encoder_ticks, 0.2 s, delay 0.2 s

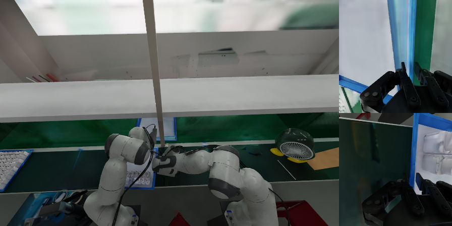R joints 67 34 -6 -117 68 157 0, 297 184 25, -12 45 -89, 4 89 45, 24. L joints -31 34 13 -126 -46 184 -63, 609 280 19, 40 1 -92, -91 7 -40, 25. Camera -100 75 1142, 69 -2 -72, -3 -100 -1
2811,2433,1982,722,2821,3838,2045,24,1696,2440,2192,611,1522,4141,1335,25

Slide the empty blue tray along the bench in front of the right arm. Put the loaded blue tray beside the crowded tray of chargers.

2810,2391,1968,689,2801,3829,2055,25,1613,2378,2276,556,1543,4099,1326,25
